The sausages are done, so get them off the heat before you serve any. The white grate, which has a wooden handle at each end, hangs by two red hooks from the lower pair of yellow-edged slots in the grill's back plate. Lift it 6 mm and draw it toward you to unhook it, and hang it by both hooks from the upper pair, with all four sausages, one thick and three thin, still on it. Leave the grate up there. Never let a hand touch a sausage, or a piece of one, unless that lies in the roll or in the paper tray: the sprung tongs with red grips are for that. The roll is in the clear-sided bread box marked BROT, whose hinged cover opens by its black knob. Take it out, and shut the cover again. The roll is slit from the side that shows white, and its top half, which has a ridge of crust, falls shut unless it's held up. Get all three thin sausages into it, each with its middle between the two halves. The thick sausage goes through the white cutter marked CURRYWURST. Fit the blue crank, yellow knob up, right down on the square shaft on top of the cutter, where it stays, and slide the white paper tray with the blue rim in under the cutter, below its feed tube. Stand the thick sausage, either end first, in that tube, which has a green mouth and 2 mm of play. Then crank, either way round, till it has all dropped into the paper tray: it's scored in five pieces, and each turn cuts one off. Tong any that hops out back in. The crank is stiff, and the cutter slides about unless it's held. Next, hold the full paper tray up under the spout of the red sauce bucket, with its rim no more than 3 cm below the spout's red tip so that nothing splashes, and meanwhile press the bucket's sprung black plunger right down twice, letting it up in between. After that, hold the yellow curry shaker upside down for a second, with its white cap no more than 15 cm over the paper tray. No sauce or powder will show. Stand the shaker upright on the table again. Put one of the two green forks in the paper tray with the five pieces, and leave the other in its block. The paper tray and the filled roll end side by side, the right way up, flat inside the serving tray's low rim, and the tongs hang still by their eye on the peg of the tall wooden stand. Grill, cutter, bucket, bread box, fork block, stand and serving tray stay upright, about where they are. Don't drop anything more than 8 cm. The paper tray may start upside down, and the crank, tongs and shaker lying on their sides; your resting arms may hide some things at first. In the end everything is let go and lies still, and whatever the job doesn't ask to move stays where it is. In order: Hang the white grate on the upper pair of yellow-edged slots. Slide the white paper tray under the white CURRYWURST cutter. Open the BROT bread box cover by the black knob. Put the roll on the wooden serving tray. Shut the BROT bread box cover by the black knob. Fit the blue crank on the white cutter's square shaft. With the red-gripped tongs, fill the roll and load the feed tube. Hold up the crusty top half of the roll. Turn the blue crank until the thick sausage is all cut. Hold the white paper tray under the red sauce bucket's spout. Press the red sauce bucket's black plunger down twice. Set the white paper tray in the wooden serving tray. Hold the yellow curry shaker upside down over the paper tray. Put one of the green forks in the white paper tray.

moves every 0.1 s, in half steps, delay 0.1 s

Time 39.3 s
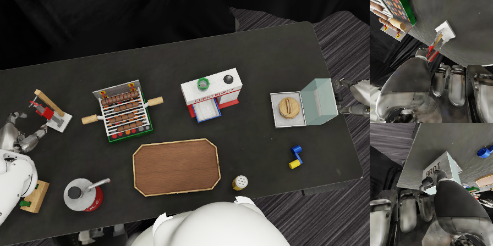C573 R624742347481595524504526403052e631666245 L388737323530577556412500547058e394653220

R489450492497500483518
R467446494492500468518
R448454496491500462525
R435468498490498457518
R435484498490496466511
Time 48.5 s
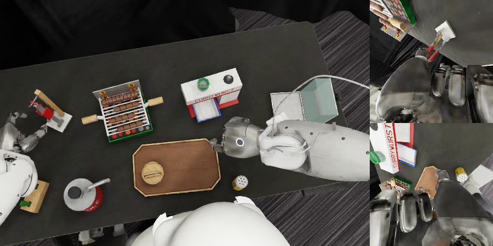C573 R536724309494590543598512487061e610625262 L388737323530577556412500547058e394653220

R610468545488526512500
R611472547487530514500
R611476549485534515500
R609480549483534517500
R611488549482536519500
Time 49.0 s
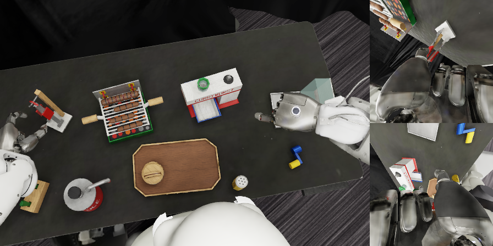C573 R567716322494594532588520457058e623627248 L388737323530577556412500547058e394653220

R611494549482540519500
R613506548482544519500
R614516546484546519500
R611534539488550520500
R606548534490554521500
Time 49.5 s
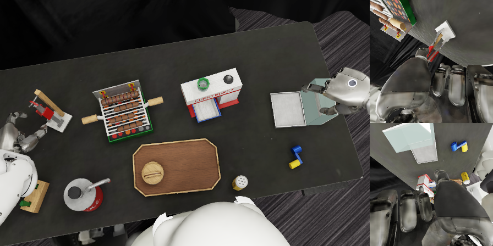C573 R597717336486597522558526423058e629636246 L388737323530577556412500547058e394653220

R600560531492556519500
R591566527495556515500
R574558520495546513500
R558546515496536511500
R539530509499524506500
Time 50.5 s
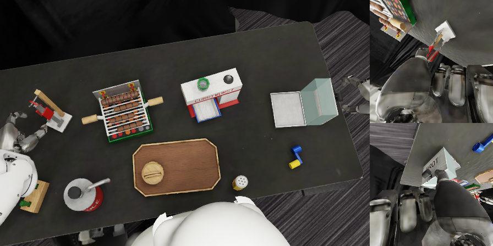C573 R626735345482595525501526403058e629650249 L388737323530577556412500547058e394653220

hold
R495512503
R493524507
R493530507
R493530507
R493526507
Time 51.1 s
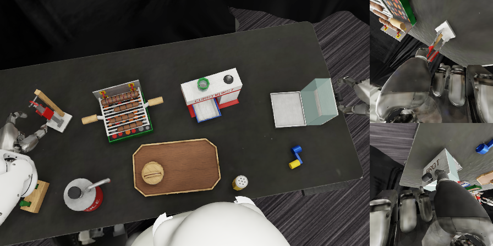C573 R624740346482595525501526403058e628652252 L388737323530577556412500547058e394653220

R495520505
R498510502500500500460
R498502500500500500460
R500500500500500500472
R500500500500500500478
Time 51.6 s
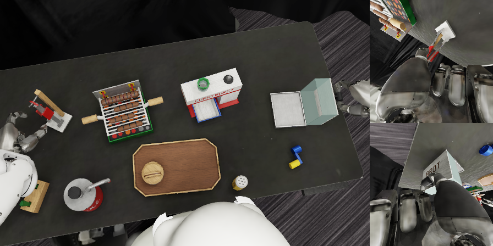C573 R623743347482595525501526403025e626655255 L388737323530577556412500547058e394653220

R500500500500500500478
R500500500500500500478
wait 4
R488488500499500504490
R474478499499500506490
R466476498500500508490
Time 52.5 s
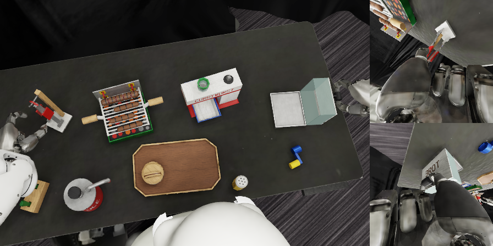C573 R621741347480595525501526403025e626654254 L388737323530577556412500547058e394653220

R462476497500500508490
R462480497499500508490
R460482497498500510490
R464486497500500508490
R466490498501500506490
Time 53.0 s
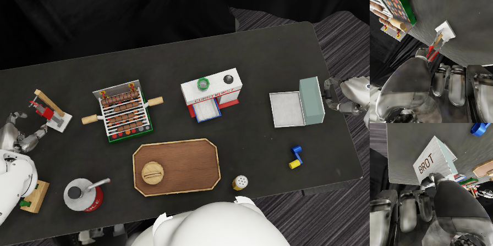C573 R611736346472593524499525403025e628650251 L388737323530577556412500547058e394653220

R464494497499500508490
R462496497499500508490
R458498496500500508490
R456502498500500508490
R460506499499500508490
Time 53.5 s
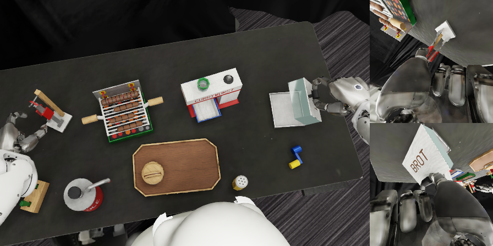C573 R600735345465591524497525403025e628650251 L388737323530577556412500547058e394653220

R464508497499500508490
R466512498499500508490
R464514497499500506490
R462520495499500506490
R460524497500500508490
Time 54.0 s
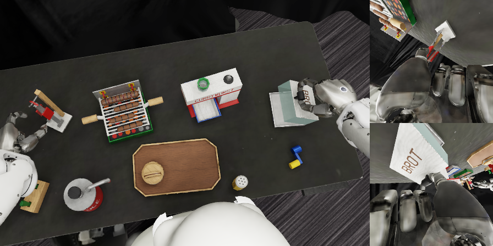C573 R590737345459588524496524403025e626652254 L388737323530577556412500547058e394653220

R466526496499502508490
R472526497499502508490
R472528497499500508490
R474530497499500506490
R480524496499500506490
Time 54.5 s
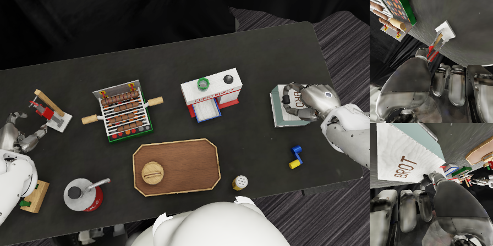C573 R580743344452584524493523403025e623656258 L388737323530577556412500547058e394653220

R486520497
R494512499500500502533
R498504500500500502533
R500504498498500500524
hold
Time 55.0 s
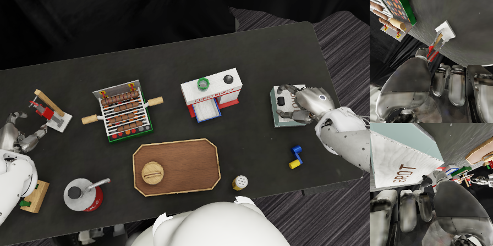C573 R578747344450583523493523403051e622658259 L388737323530577556412500547058e394653220

hold
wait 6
R509484496
R518470491
R534460490491506527505
R543456488480512553505
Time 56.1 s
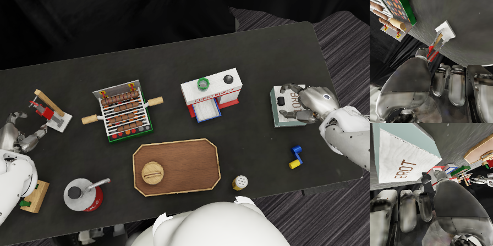C573 R581742343446582522491521403053e624657257 L388737323530577556412500547058e394653220

R545464488476516565508
R540470491475516569506
R539476489473516570508
R538474491473516570506
R537476489473514568508e509562463
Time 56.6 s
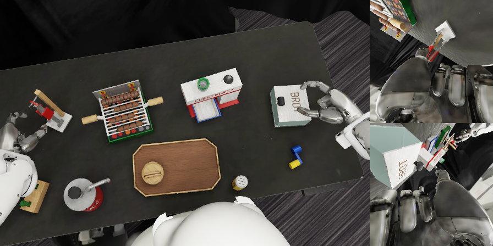C573 R592733341410539518475485404064e628665250 L388737323530577556412500547058e394653220

R539480485473516568506
R534482484473518568507
R530482483475518569505
R526482478475520569506
R521484475475522567500
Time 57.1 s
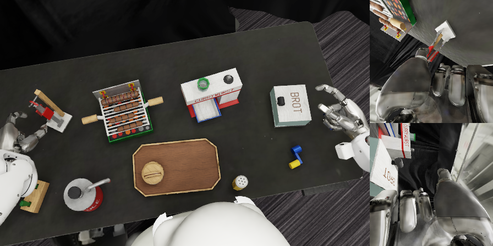C573 R601727337407481531483447417075e630675243 L388737323530577556412500547058e394653220

R519486473477524567500e516508456
R516486468477524567500e517504454
R513492462476526565500
R507494461478528565500
R503496464479526557500
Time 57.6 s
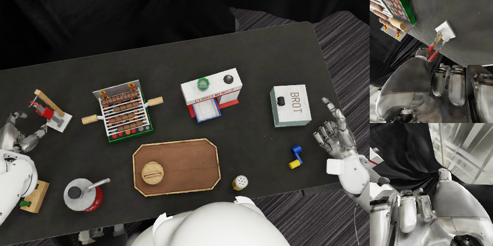C573 R604723329445441559508426433078e634675233 L388737323530577556412500547058e394653220

R500496465483522550500
R500498465483524548500
R499502463483524548500
R493506460481528556500
R492510458480532563500
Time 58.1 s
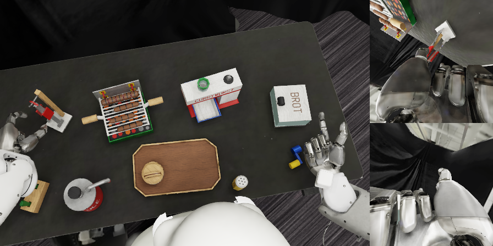C573 R603723319494437577531425441078e636672228 L388737323530577556412500547058e394653220

R489516461482532566500
R489522463482532564500
R484528466484532564500
R481532470488534567500
R478538476489534567500
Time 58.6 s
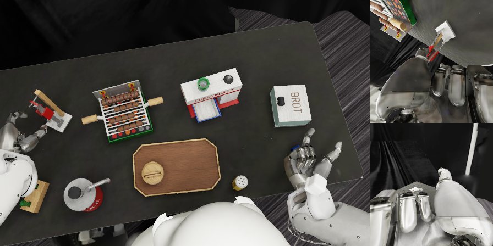C573 R599728309551465579556444439078e636675227 L388737323530577556412500547058e394653220

R477542480491532568500
R477548483494532566500
R474552487494534566500e483550485
R474554487494534566500e482560464
R475560483493532568500
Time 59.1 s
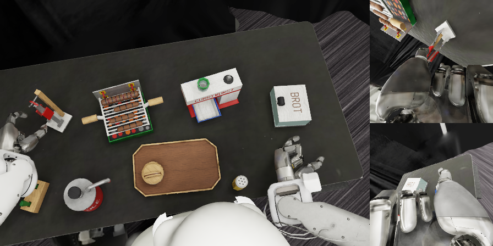C573 R593741305581515557559479422078e631686227 L388737323530577556412500547058e394653220

R478552486495528560500
R482544488495526550500
R486536487496518534500
R489522492496510522500
R496508497498504510500
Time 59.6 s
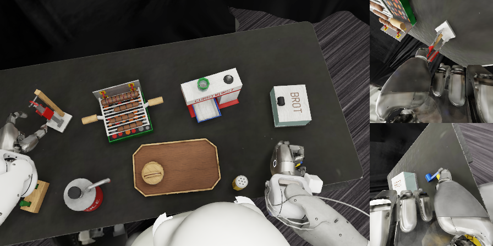C573 R588751302576554538545500410078e624700213 L388737323530577556412500547058e394653220

R498504498
hold
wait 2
R507514503500502500500
R515530507
R519534510e476524477
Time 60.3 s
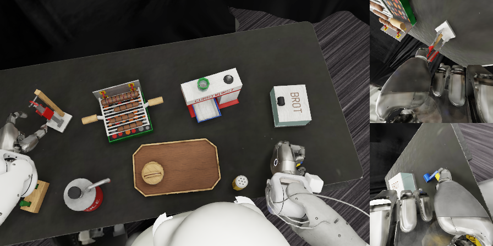C573 R589754302575556536543500410078e622703211 L388737323530577556412500547058e394653220

R522534510500502500500e473528473
R515526505
R509516504
R506512501e479518480
R500512500e472524474
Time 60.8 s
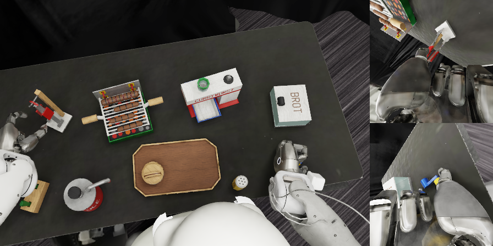C573 R593761305576555535542501409078e618707207 L388737323530577556412500547058e394653220

R496512497500500502485
R500508500500500502485
R500506500500500500460
R500502500500500500460e486510489
R500500500500500500460e486510489
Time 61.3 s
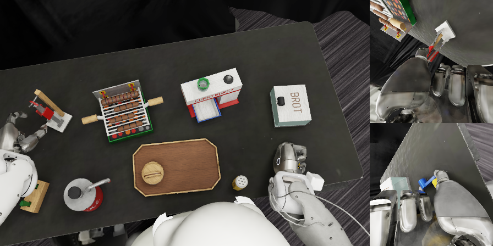C573 R593763305575556535542501409055e614710204 L388737323530577556412500547058e394653220

R498502498500500500460
R500500498500500500460
hold
hold
hold
